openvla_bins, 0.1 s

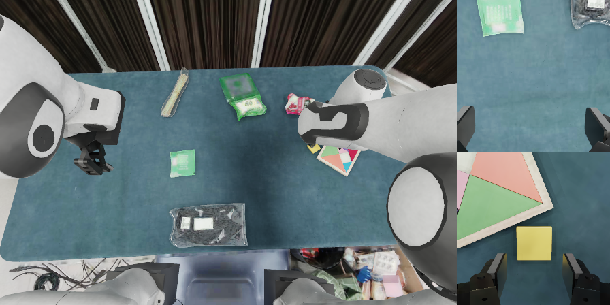R 305 -43 852, -1 36 93, -85 49 -20, 45. L -264 -9 561, 1 36 93, -1 93 -36, 85. Camera 833, 1 -36 -93

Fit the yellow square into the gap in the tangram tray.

128 129 131 128 128 128 135 128 128 128 128 128 128 255
